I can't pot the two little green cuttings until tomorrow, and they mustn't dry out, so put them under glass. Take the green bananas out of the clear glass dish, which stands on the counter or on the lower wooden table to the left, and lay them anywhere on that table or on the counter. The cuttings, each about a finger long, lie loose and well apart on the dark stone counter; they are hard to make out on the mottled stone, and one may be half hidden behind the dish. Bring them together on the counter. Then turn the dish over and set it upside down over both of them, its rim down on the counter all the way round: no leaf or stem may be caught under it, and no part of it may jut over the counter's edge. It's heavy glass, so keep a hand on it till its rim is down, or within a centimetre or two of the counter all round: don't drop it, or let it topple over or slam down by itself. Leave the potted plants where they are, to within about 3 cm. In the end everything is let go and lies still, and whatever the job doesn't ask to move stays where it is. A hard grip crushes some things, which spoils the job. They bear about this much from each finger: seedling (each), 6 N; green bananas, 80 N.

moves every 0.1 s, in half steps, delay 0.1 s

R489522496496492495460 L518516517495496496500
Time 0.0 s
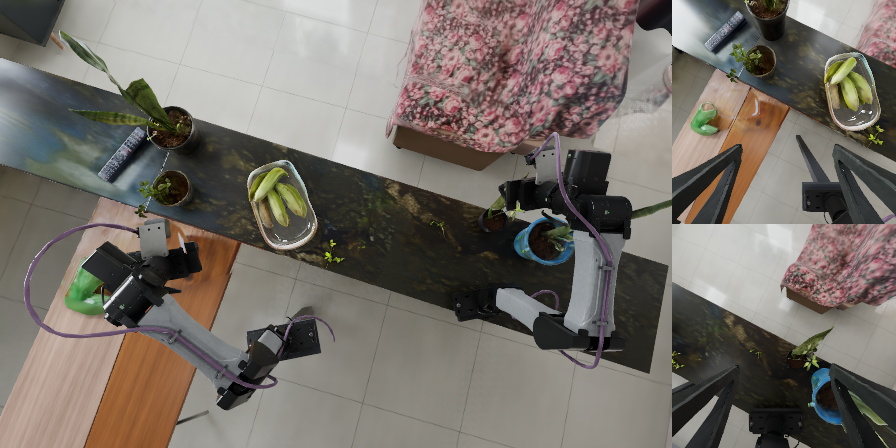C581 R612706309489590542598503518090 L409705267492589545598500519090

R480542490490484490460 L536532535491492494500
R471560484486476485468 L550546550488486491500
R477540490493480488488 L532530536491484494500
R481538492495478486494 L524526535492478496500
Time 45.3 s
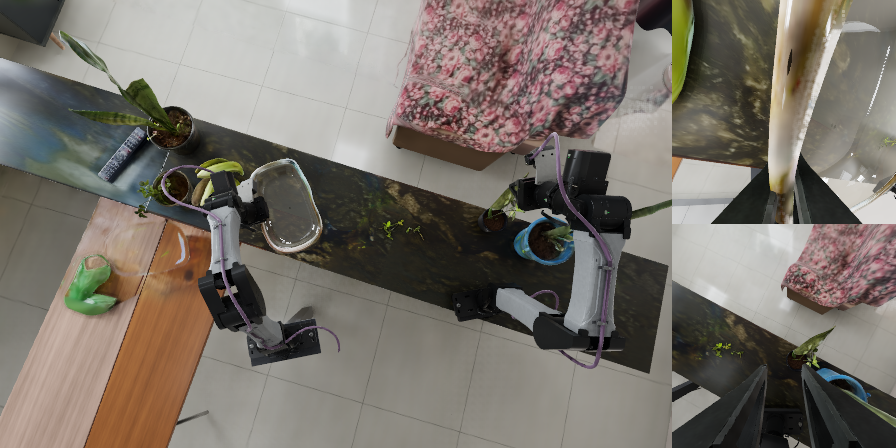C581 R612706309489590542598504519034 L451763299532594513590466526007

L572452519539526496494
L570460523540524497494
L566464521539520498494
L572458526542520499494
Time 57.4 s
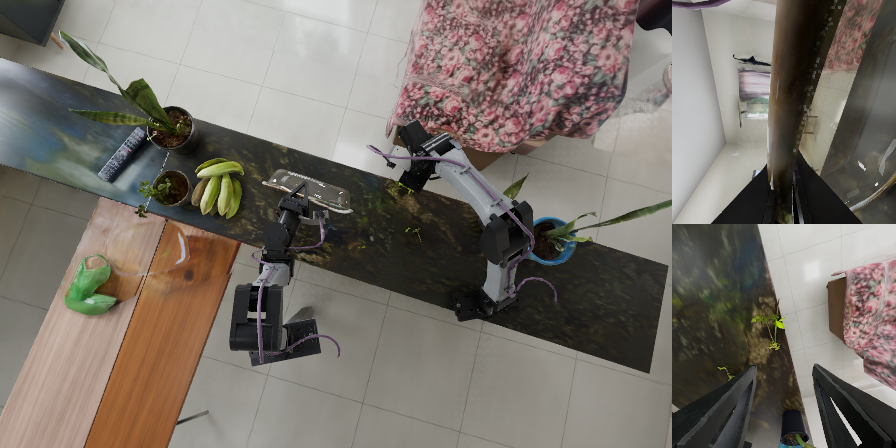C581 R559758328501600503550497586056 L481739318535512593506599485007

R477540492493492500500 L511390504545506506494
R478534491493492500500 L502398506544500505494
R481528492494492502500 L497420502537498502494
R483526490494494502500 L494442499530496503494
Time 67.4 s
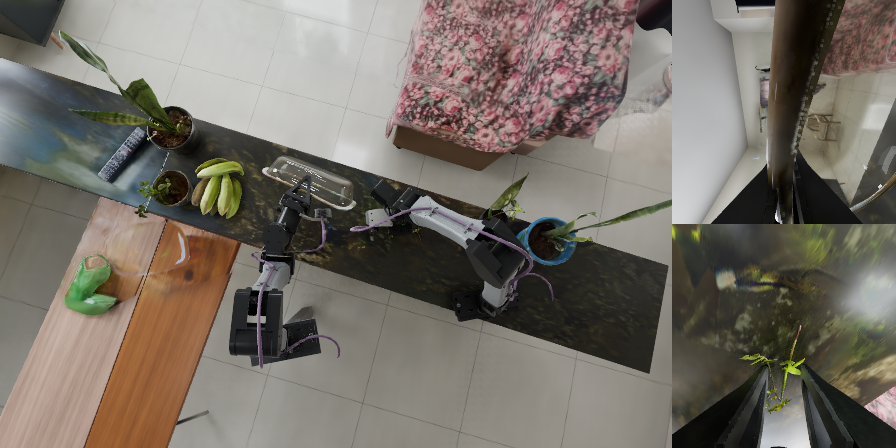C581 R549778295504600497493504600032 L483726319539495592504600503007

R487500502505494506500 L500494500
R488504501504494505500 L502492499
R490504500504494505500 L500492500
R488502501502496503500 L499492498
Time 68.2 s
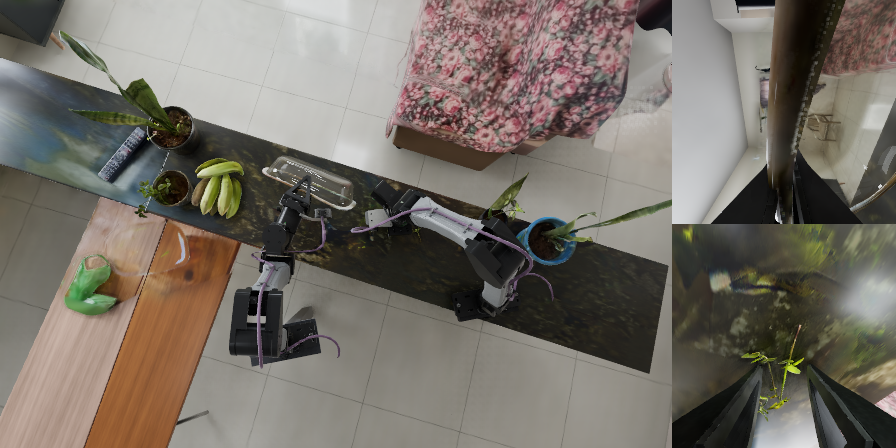C581 R549779296502600498492502600044 L483726319539495592504600503007

R492496499 L499494498
R493496498 L499494498
R496496498 L502494499
R497496500 L502494499
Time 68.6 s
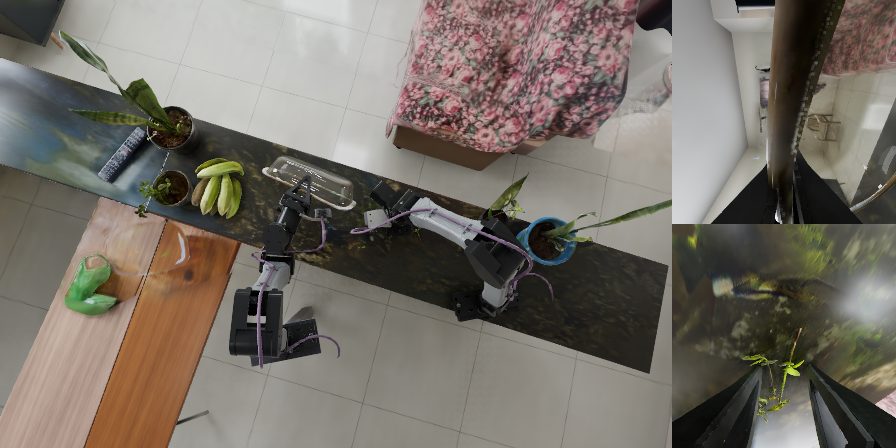C581 R548779296501600499490501600045 L483726319539495592504600503007

L500494500
L499492498
L499494498
L500494500
L502494499
L500494500
L499494498
L499492498
L500494500
L502494499
L500494500
R500484500 L499494498
R500466500 L499492498
R504436499 L502494499
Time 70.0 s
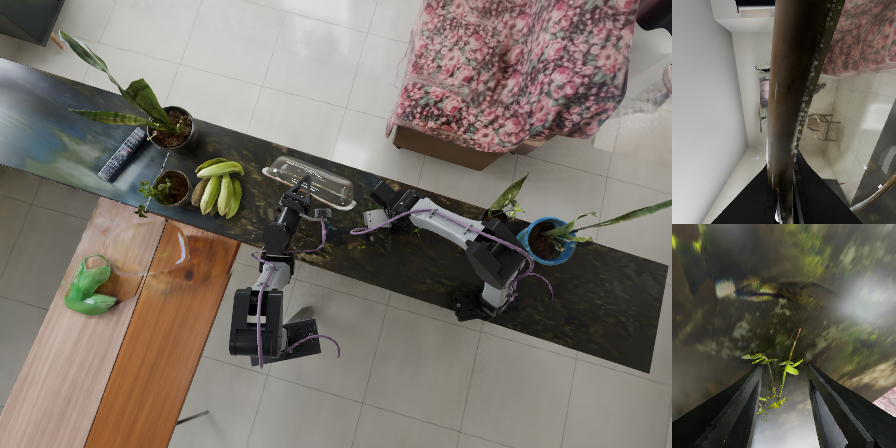C581 R547779296501600499490501600045 L483726319539495592504600503007

R504412502500504500500 L502494499
R505400504502506499500 L500494500
R508424501500506497500 L500492500
R533438500500518497500 L499492498
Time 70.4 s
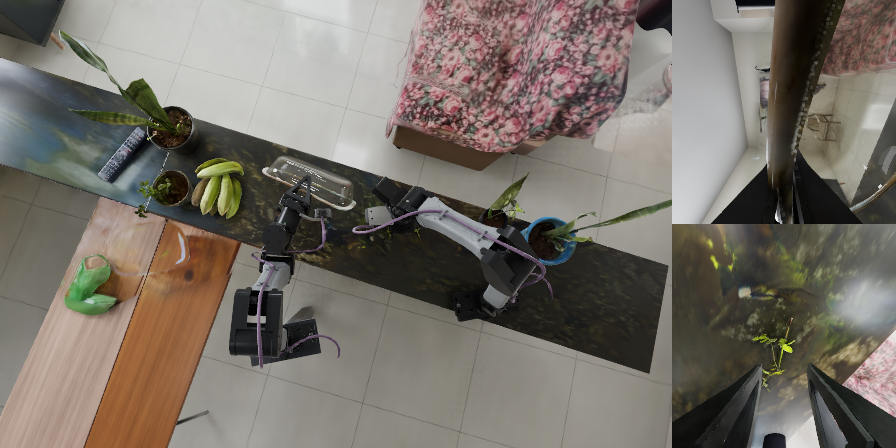C581 R546764297498600502490498600045 L483726319539495592504600503007

R555444503502530496500 L500492500
R556450508505534496500 L499494498
R567448512506542498500 L500492500
R574452512509548498500 L500492500
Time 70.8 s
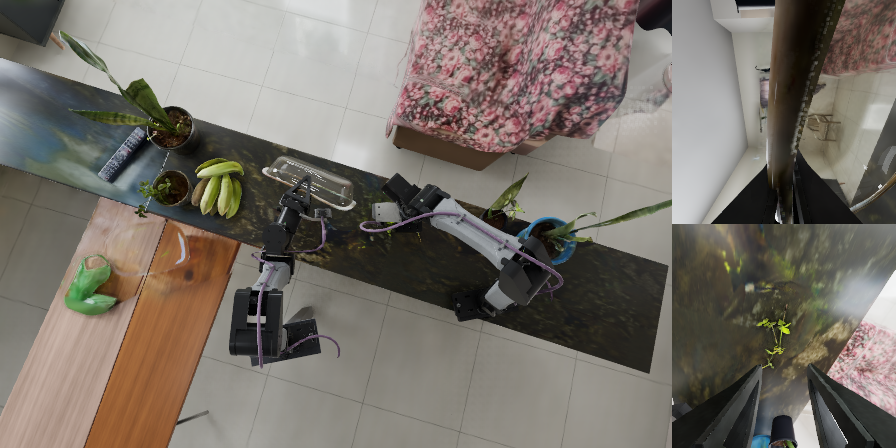C581 R552755297495600505502495600045 L483726319539495592504600503007

R562470509505538496500 L500492500
R564466512506542498500 L500494500
R565462513507544500500 L500494500
R557474509504538499500 L500494500
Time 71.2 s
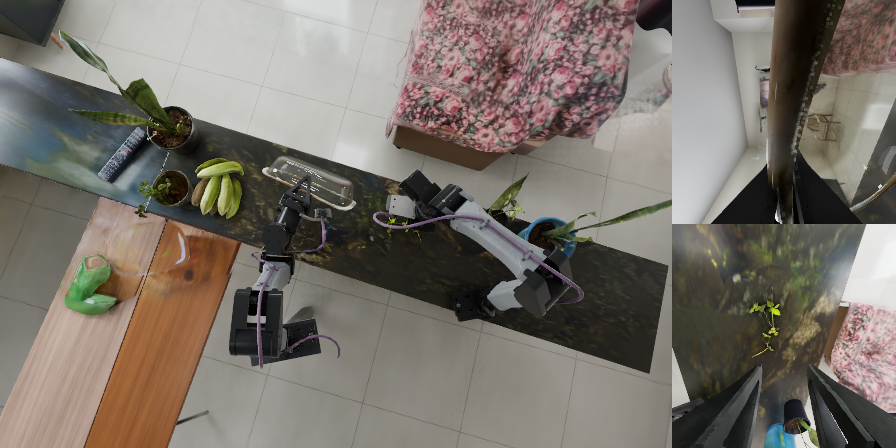C581 R559749298495599509518492598045 L483726319539495592504600503007

R557470512507538500500 L530492493
R552472513506536501500 L559492488504498499494
R557472512506538501500 L580494483
R561466514507540502500 L584494479506496501494
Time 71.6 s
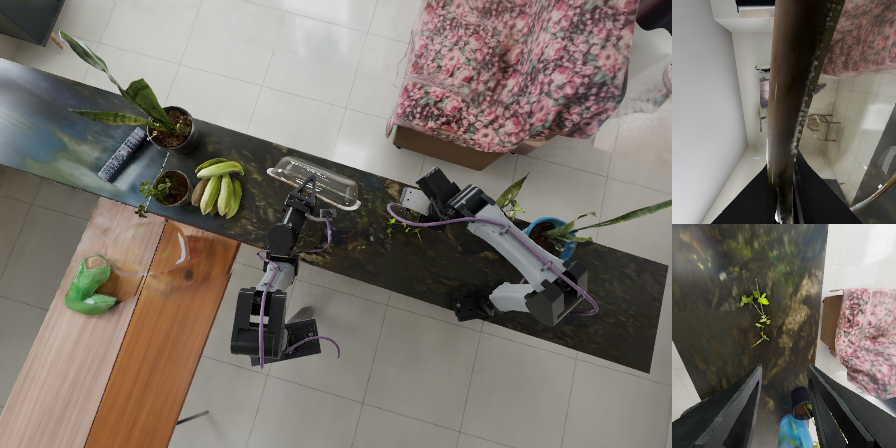C581 R566743300494599514534489593045 L489726318540495592504600503007

R562464513507542502500 L574494482506490501494
R558466511505540504500 L559492488507484500494
R560466513505540504500 L554492492507482500494
R558466514505540504500 L558492494508482501494
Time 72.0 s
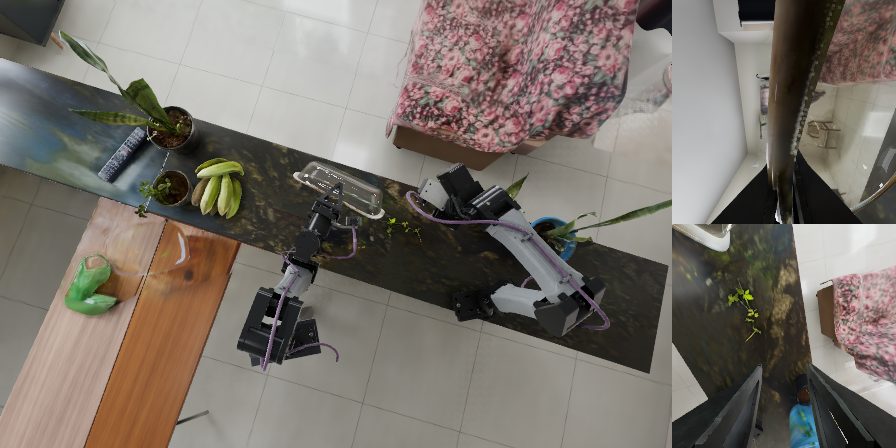C581 R575736301492598520552487584045 L507726313542494591504600504007

R555464513506540505500 L559494498508484501494
R556460515508540507500 L566496501507484500494
R556456518509540508500 L568494504507486500494
R553454520508538511500 L567490502509484498494
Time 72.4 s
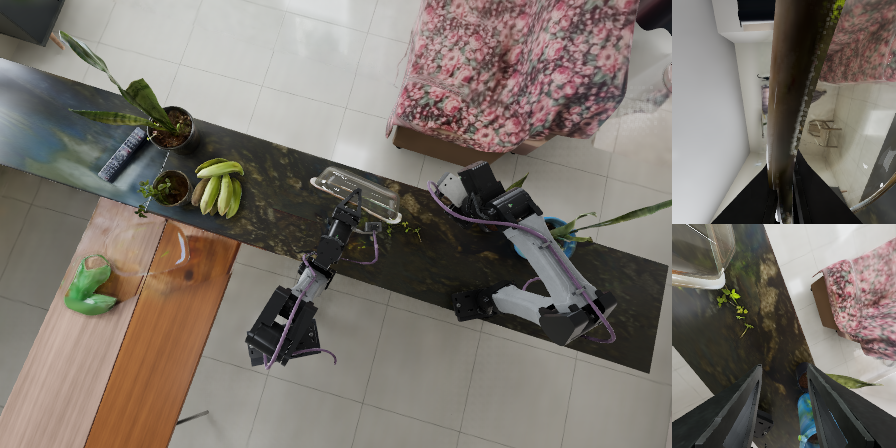C581 R584731302493597523567487573045 L520726310540494592503600505007

R548450521510538513500 L568488501509486498494
R548450521510538513500 L571490501509486498494
R544450519508536514500 L570492500507486500494
R546450518509536516500 L573496500506486498494
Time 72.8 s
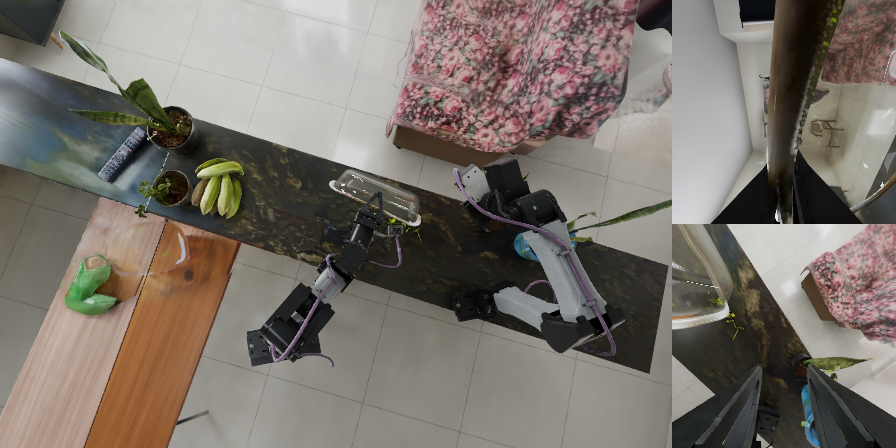C581 R592725304493596528578487561045 L532725308538492592503600508007

R546450518508536517500 L576498498504488499494
R545450516508536517500 L573502497504488499494
R543448518509536518500 L575506496504488502494
R542450519509534518500 L573512497504488502494
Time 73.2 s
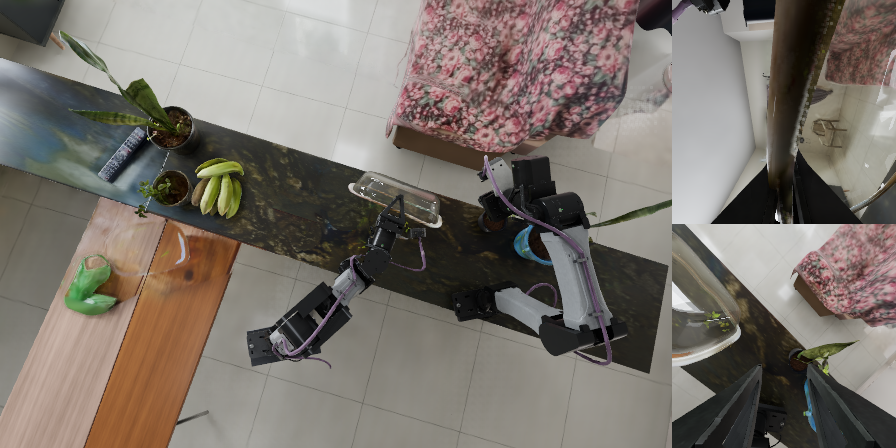C581 R600718305492594533588491546045 L545724306535489593504599510007

R540454517509532518500 L569516498502490503494
R526464515506524515500 L550516500502492503494
R522468513505520514500 L528528504501492504494
R520470513506518511500 L518538507501494504494
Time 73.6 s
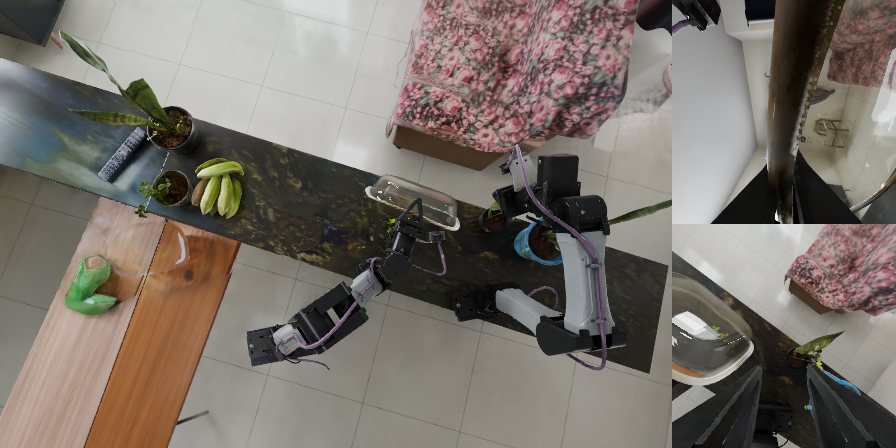C581 R606713307491592537595496532045 L557725303533487593504599512007

R521470514506518511500 L512546509501494504494
R519472516506516511500 L512546509501496504494
R516476515506514511500 L514538505
R514478515504514509500 L514526505
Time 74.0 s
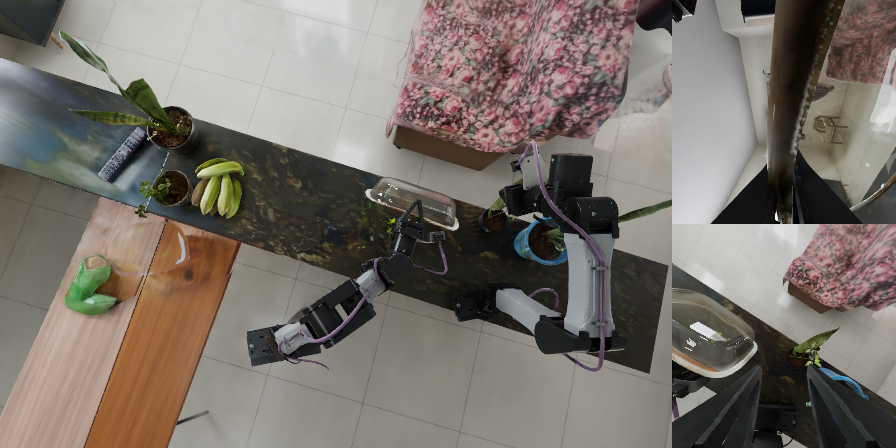C581 R609710307490591539596499527045 L556731304530488594502599512007

R512480516503512508500 L515518504
R512478516505512506500 L516516501
R513480518505512506500 L516518501
R512486516503510508500 L514516499
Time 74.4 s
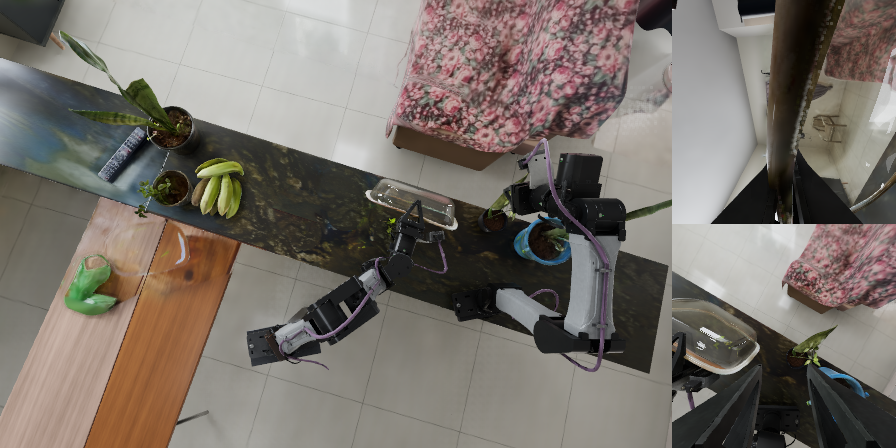C581 R611708307490591541597501523045 L557734305530489595502599511007

R509488516502508506500 L511510502
R506490515504508505500 L508502501
R505492516502506503500 L508496501505500496494
R503492518502506503500 L508496501505500496494
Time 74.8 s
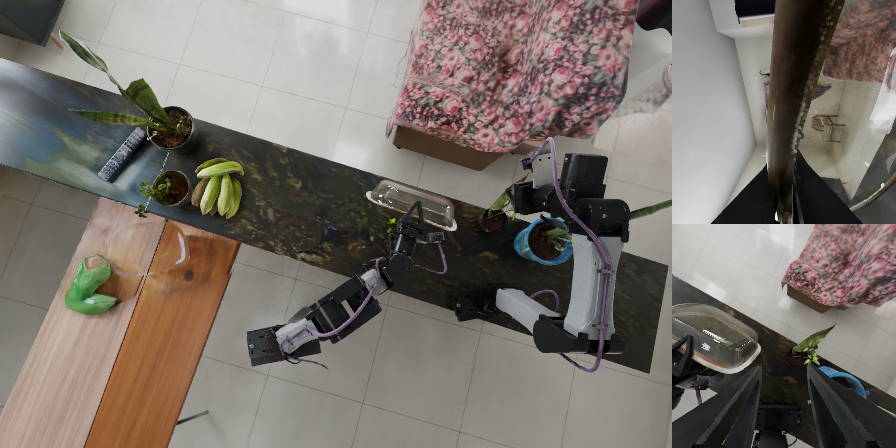C581 R612707307489591541598502521045 L558736304530490595500599510007

R503492518502506503500 L508496501505500496494
R504494515 L507496500505502496494
R503498510 L503496498
R503498508 L500492497
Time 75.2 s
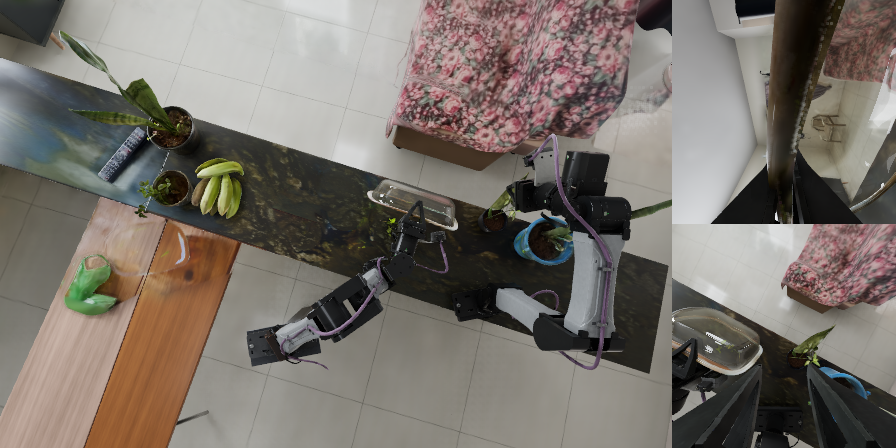C581 R612707308489590541598504519045 L559737305530490595500599511007

R500496507 L500488497505500494494
R499496506 L499484498505500494494
R501498504 L499484498505500494494
L499482498505500494494
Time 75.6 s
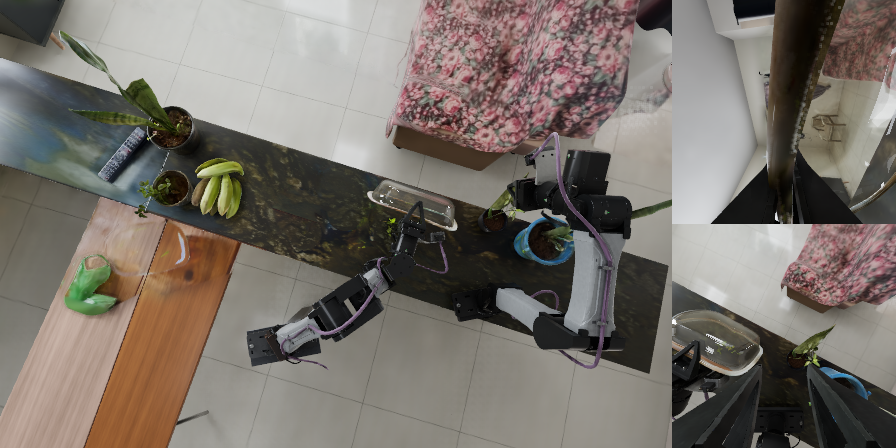C581 R612706309489590542598504518045 L559738305530490595499599511007

L497482500504500492494
L497482500504500492494
L497482500504500492494
L499482498504500492494
L500496493504500492494
L502508489504500492494
L500514487504500492494
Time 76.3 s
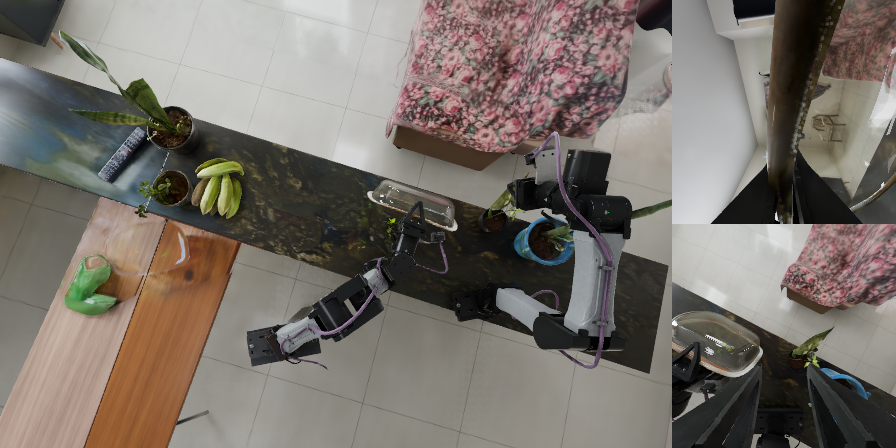C581 R612706309489590542598504518045 L559738305531490595499599511007

L499516488506500491494
L494506495507498490494
L490504497507498490494
L489504496506498491494
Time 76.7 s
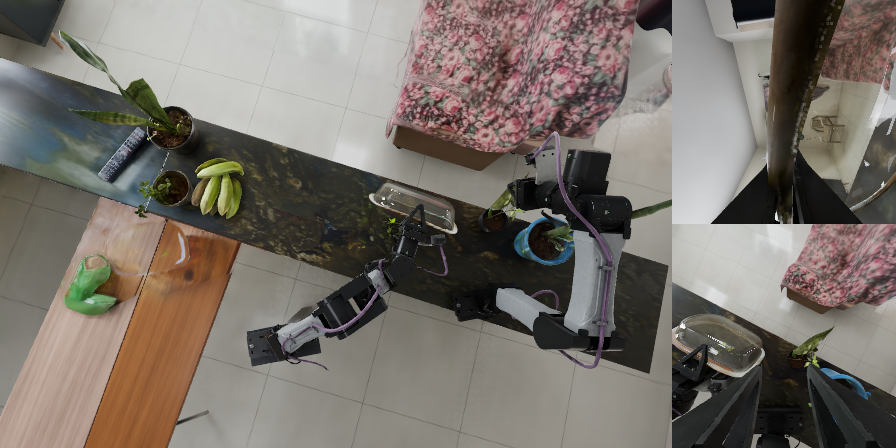C581 R612706309489590542598504518045 L561741304532490594499599511007

L489510496506498491494
L489514496504498492494
L489520496504498492494
L486520495504498495494
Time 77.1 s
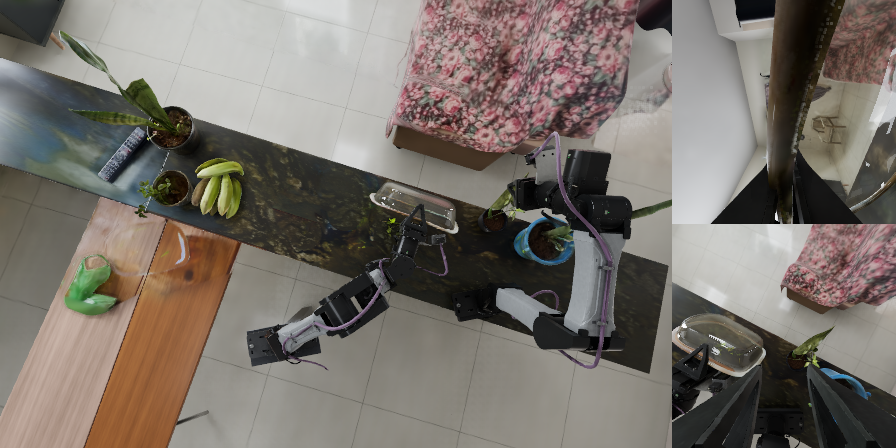C581 R612706309489590542598504518045 L561742304531488594501599512007

L486518495
L485518494
L485518494
L485518494
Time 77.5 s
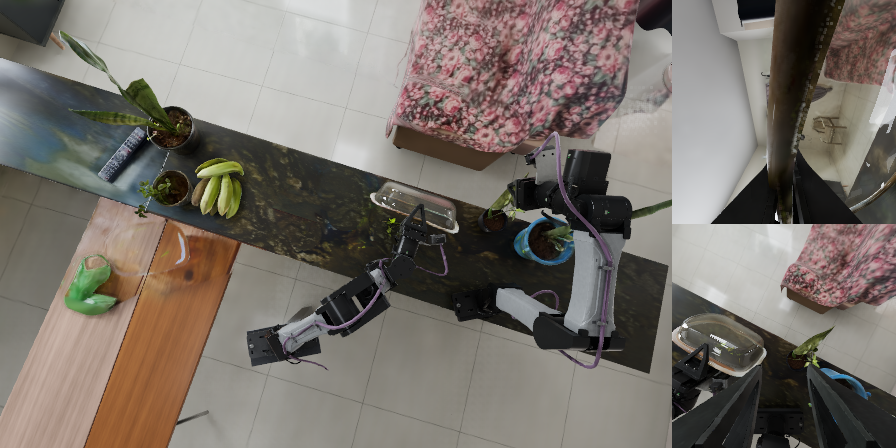C581 R612706309489590542598504518045 L561742304531488594501599512007

L485518494
L486516495
L486516495
L488514494
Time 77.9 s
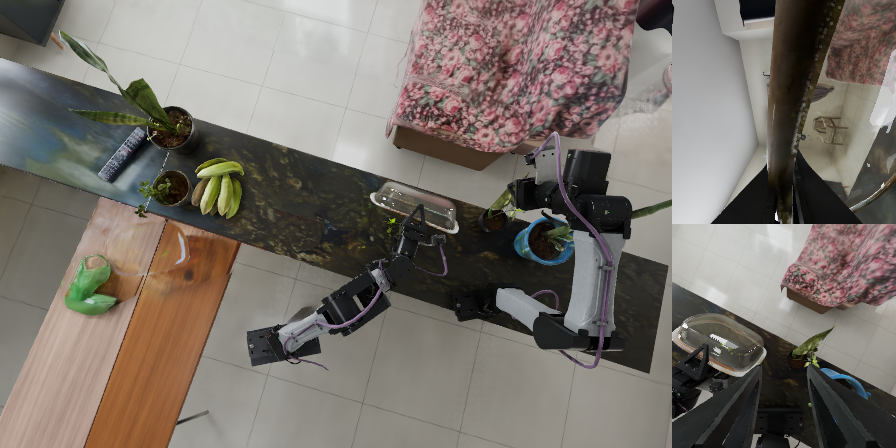C581 R612706309489590542598504518045 L561742304531486594502599514007

L489514496
L492514496
L494512499
L494512499
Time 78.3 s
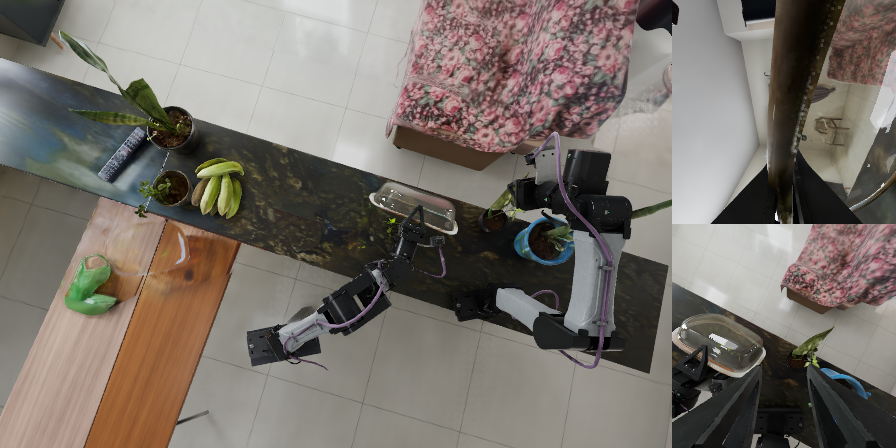C581 R612706309489590542598504518045 L560742303531485594503599515007

L496512501
L498512501
L498512501
L500512500
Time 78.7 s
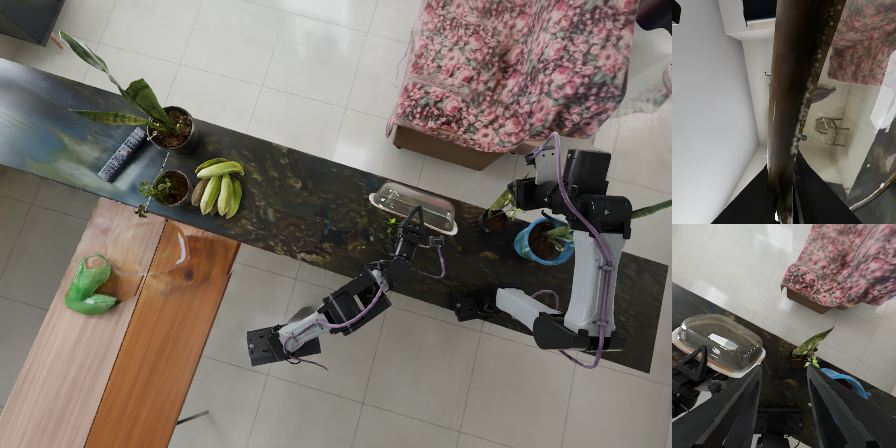C581 R612706309489590542598504518045 L560742302531484594503599515007

L500512503
L500510503
L500512503
L501512502
L501510502
L501510502
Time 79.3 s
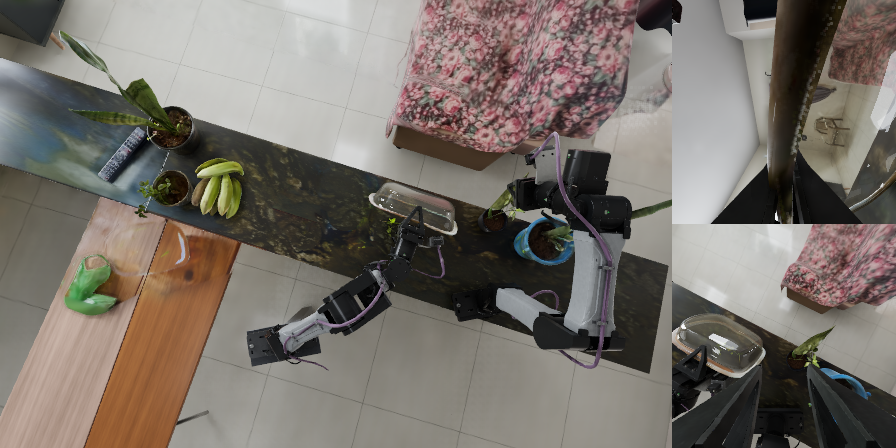C581 R612706309489590542598504518045 L560742302531484594504599516007

L502506506495500504514
L504498509495500504512
L501500494495500506525
L500500480497502512515
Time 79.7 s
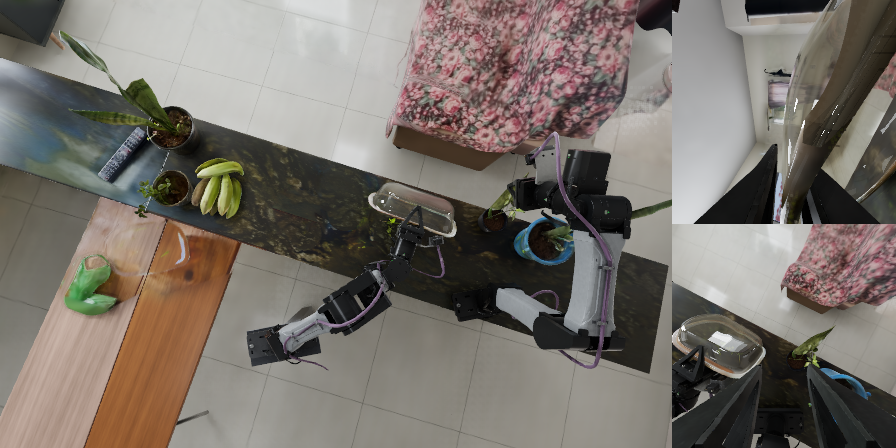C581 R612706309489590542598504518045 L559743303530485594509599513021

L496500468496502515524
L498486464498502514516
L501468464500502507523
L500450467506502501515
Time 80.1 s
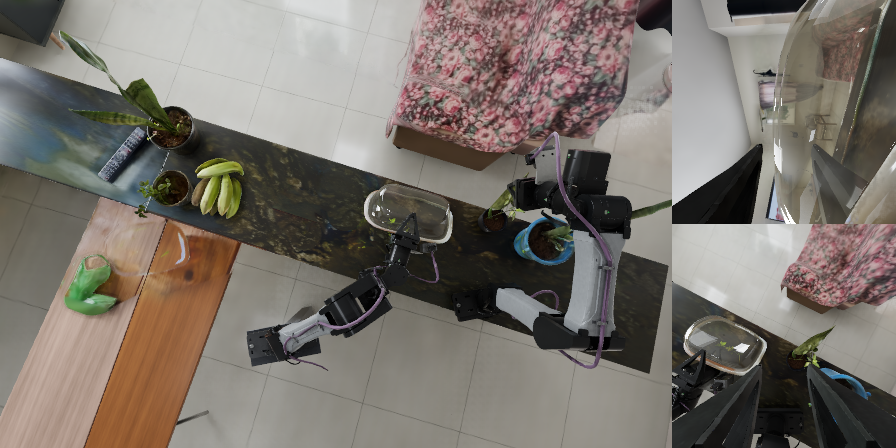C581 R612706309489590542598504518045 L556752298530495595500600505051

L502438469508502497523
L504432469508502494516
L507432472507504492520
L508436474508504494512
